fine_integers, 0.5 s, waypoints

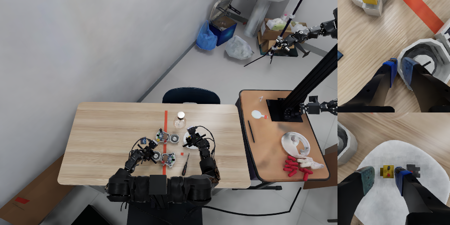R 394 -167 43, 55 31 -77, 49 -87 0, 25. L 293 70 25, 39 -37 -84, -69 -72 0, 7. Camera -127 -34 1291, 49 1 -87, 2 -100 1
39414,-16737,4307,-27162,-7125,-9714,2459,29285,6982,2485,26280,-10546,7713,670

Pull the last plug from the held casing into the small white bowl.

37114,-15026,7940,-26582,-7891,-9829,3220,29065,7029,2299,26329,-10589,7589,0
